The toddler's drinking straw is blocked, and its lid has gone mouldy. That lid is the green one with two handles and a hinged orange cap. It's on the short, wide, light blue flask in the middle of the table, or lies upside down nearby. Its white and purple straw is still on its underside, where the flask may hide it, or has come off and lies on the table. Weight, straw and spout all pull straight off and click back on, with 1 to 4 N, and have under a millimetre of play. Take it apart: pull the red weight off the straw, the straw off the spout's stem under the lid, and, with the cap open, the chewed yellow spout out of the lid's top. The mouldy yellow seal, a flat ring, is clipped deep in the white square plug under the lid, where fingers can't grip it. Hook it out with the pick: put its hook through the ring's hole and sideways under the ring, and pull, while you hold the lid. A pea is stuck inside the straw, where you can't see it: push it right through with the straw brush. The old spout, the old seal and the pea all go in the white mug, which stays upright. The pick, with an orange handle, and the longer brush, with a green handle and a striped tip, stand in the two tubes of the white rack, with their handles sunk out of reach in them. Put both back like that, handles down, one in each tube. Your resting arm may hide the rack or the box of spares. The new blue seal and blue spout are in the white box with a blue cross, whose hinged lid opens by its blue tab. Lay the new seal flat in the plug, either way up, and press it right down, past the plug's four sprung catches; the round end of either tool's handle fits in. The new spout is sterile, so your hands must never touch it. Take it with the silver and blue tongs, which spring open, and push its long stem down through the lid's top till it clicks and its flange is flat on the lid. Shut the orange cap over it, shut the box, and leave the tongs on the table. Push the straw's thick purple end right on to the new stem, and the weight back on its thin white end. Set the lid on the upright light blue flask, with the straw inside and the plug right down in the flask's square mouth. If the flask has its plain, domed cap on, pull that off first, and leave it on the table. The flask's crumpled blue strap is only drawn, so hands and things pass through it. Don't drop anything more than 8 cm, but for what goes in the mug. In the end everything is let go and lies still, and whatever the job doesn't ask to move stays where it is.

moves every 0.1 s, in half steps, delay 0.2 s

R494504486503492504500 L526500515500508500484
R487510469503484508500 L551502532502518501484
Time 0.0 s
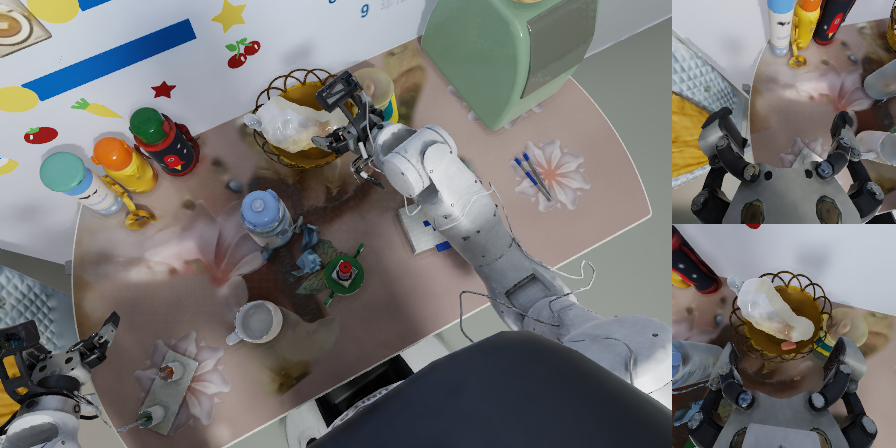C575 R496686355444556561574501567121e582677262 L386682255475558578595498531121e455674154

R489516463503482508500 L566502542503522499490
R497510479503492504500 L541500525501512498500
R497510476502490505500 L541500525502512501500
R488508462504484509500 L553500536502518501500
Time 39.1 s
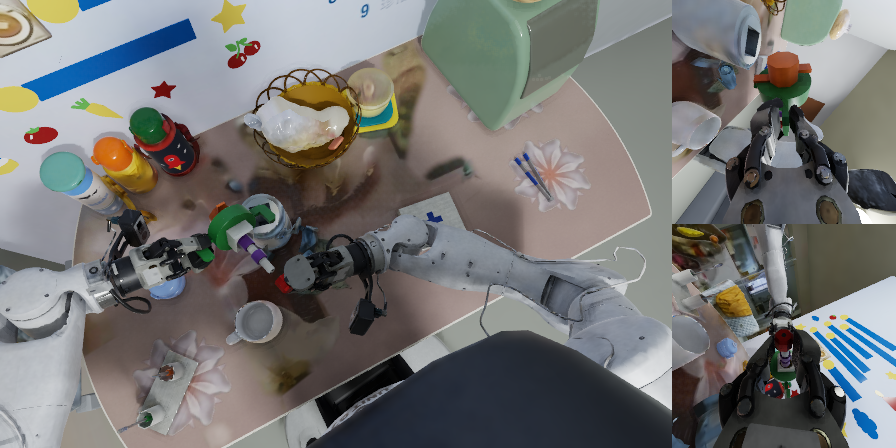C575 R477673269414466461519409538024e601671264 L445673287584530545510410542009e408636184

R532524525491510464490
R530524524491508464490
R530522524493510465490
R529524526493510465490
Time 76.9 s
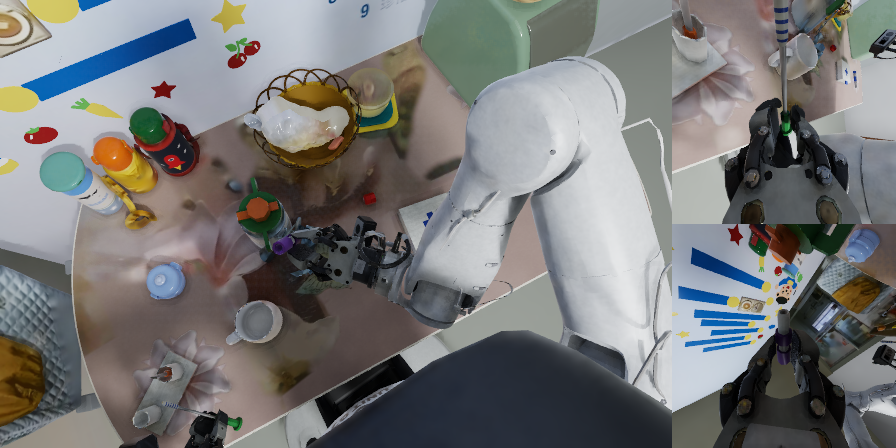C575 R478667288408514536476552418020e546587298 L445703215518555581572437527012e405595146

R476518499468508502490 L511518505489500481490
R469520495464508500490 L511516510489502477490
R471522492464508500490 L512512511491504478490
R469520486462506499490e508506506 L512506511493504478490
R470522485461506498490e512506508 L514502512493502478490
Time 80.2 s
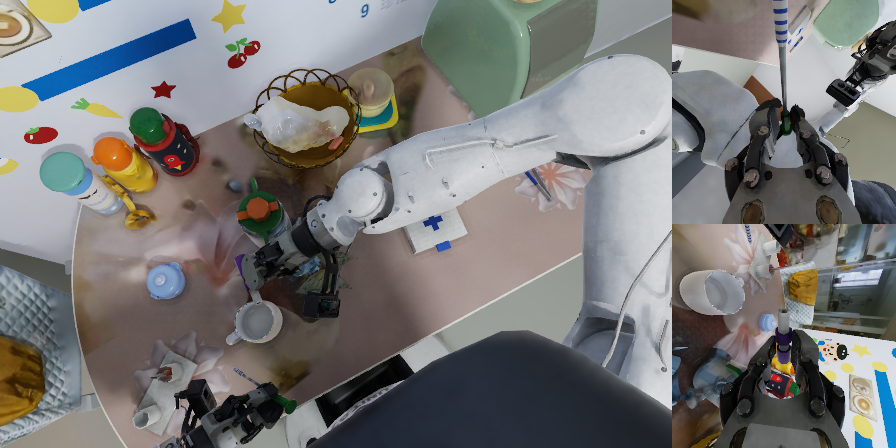C575 R460675270423541451454411498020e573602307 L475684226577535553481433572012e403596154

R505508498461502502490 L516468522492498485490
R504510496461502502490 L516466522492498485490
R505516491461500502490 L519466521494498486490
R504520488461500502490 L519466521496500487490
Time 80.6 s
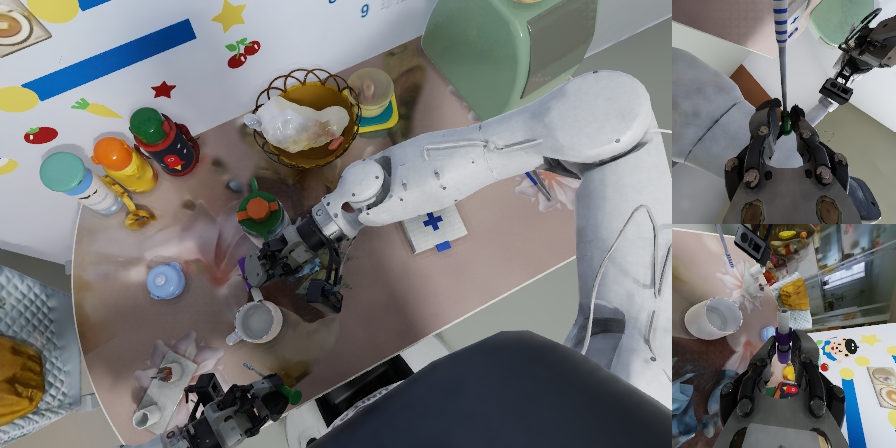C575 R461674270422524442456414523020e574610308 L478678230580529553471442576012e402596155

R503526477461498502490 L518466522496502487490
R504528471462498503490 L518466522495502488490
R503534463462498503490 L519464521496504489490
R503536459461496502490 L519462521498504490490
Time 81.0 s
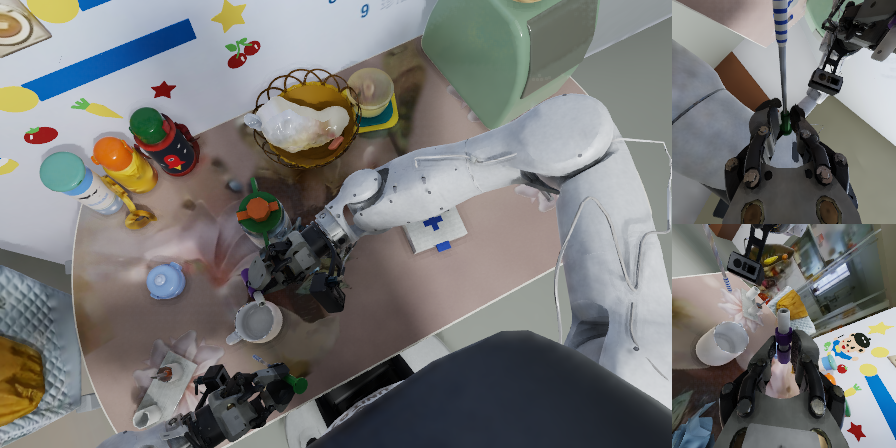C575 R462677266422506437457422546020e572622307 L482671235582523552465448578012e402595158

R505536455462496503490 L519464521499504493490
R503532459469498504490 L517470515499506493490
R503528463474498503490 L514474512501506494490
R504520471479500501490 L511482510
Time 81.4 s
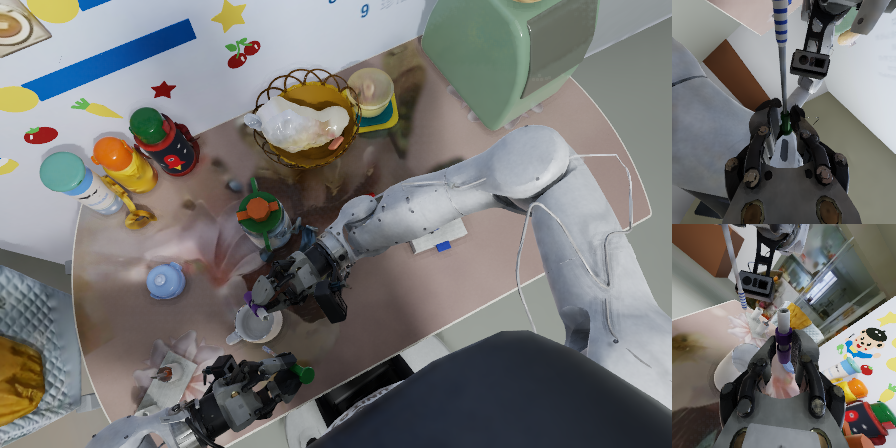C575 R463683259424487436458435564020e567635304 L486664239585519549464452580012e402594162

R503516477484500501490 L508486506501502498490
R503512481487500503490 L507488504
R501510485490500502490 L504490504501502498490
R500508487493500501490 L504492504
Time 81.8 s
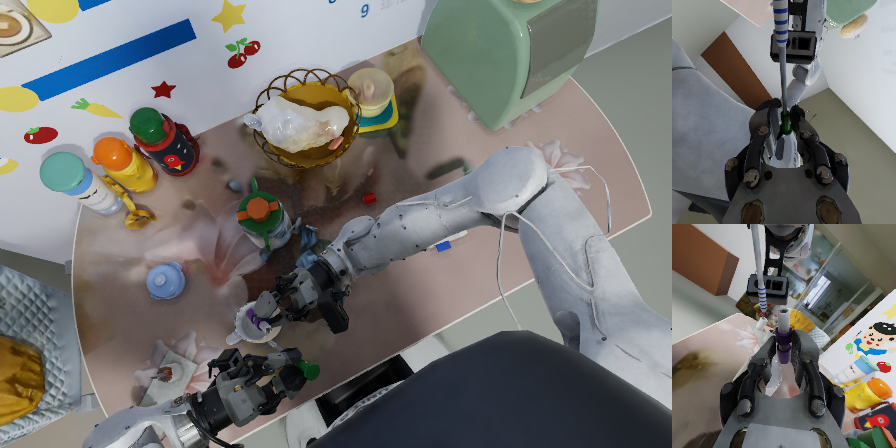C575 R463687253425477438458444572020e565643300 L488660240586516548464453581012e402593164

R502508487493500501490 L504492504498502499490
R502508487490500502490 L504492504498502499490
R502508487490500502490 L505492503
R500506491 L504496502501502498490
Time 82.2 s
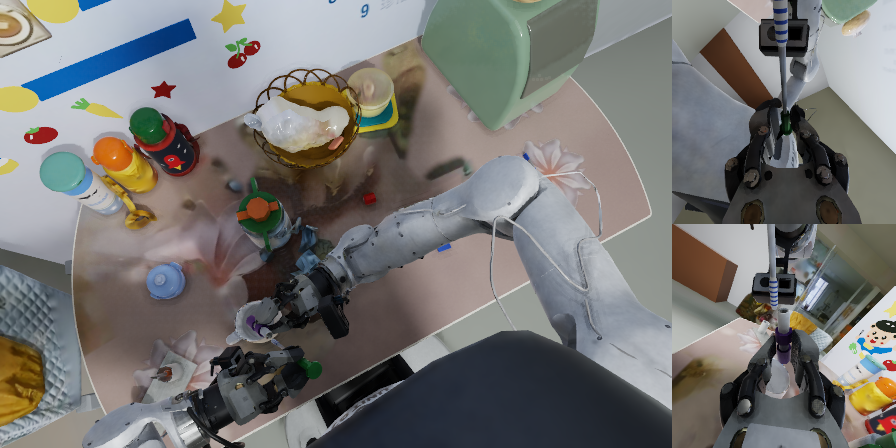C575 R463688251425473439459448575020e564646298 L489658241587515547465454581012e402593165

R500504496
hold
hold
hold
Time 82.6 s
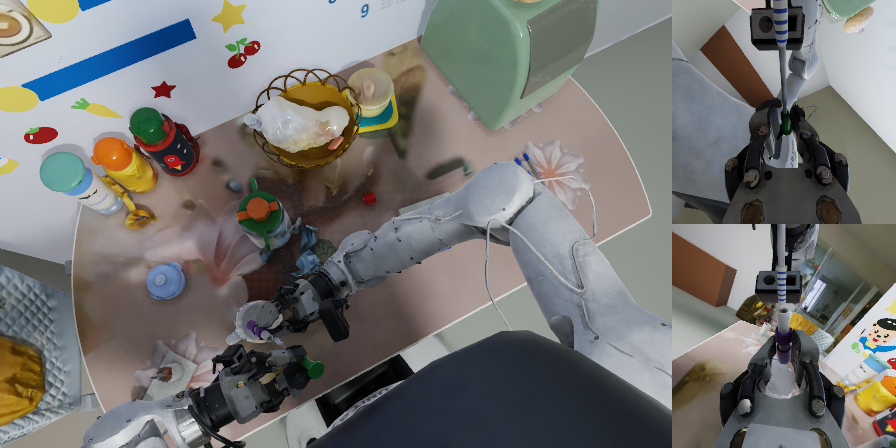C575 R464689249425471440459450576020e564648297 L489657241588515546465454582012e402592165

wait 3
L498500499
L496500498499500502490
L496500498
L496500498497498501490
L496502498
L496506500
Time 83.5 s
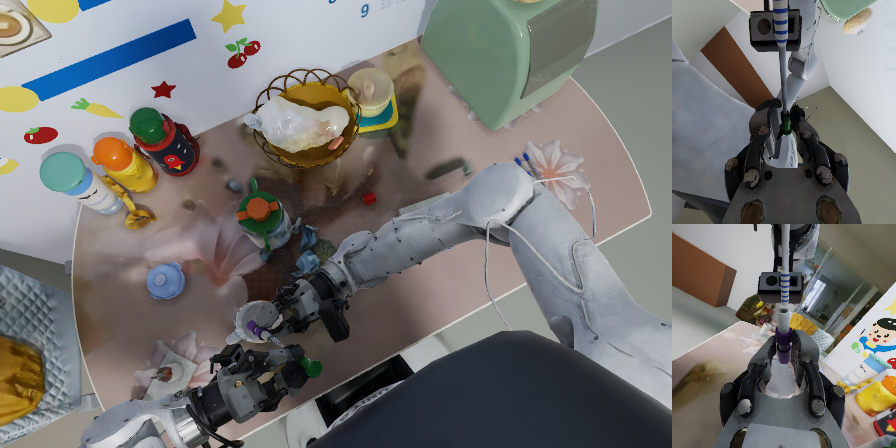C575 R464689249425471440459450576020e564648297 L489657241588515546465454582012e402592165

L495508502
L494510504
L494512504
L492512503
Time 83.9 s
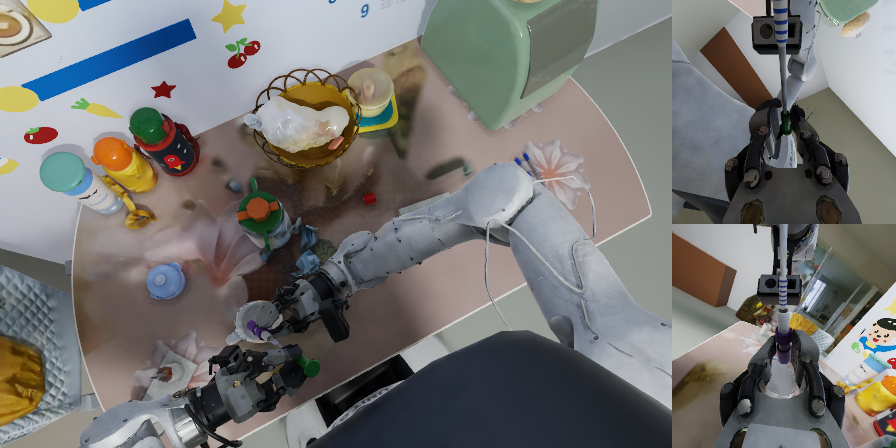C575 R464689249425471440459450576020e564648297 L488659242587516546465455582012e402592165

L496508500
L495508502
L495510502
L495512502
